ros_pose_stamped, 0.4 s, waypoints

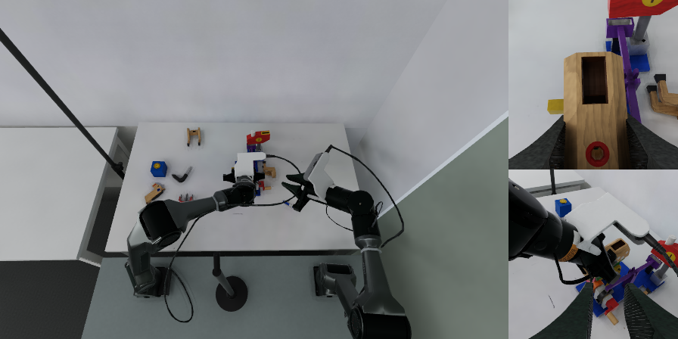R 236 -147 288, 52 74 -43, 84 -53 10, 26. L 361 -6 129, 72 6 -69, 8 -100 -1, 40. Camera -120 -36 980, 50 -1 -87, 0 -100 1
right_pose: {position: {x: 0.2355, y: -0.1473, z: 0.2885}, orientation: {x: -0.728, y: -0.432, z: -0.486, w: 0.218}}
right_gripper: {position: 0.0263}
left_pose: {position: {x: 0.3611, y: -0.0063, z: 0.1286}, orientation: {x: -0.920, y: -0.032, z: -0.391, w: 0.020}}
left_gripper: {position: 0.0401}

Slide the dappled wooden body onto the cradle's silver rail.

right_pose: {position: {x: 0.2356, y: -0.1473, z: 0.2885}, orientation: {x: -0.728, y: -0.431, z: -0.486, w: 0.218}}
right_gripper: {position: 0.0262}
left_pose: {position: {x: 0.3741, y: -0.0051, z: 0.1333}, orientation: {x: -0.919, y: -0.033, z: -0.393, w: 0.018}}
left_gripper: {position: 0.0000}
